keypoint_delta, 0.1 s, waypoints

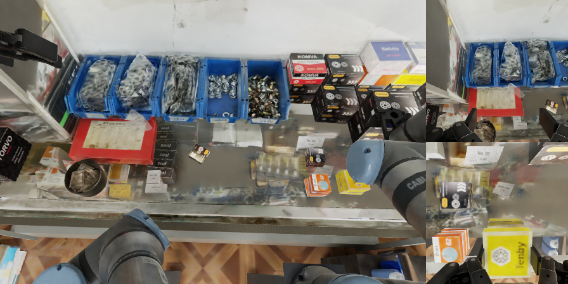R 425 632 245, 0 100 0, 100 0 -3, 62. L -321 302 329, 4 87 48, 100 -1 -7, 88. Camera 734, -1 88 48, 100 1 0

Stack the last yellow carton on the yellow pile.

R503501498540500499461500501
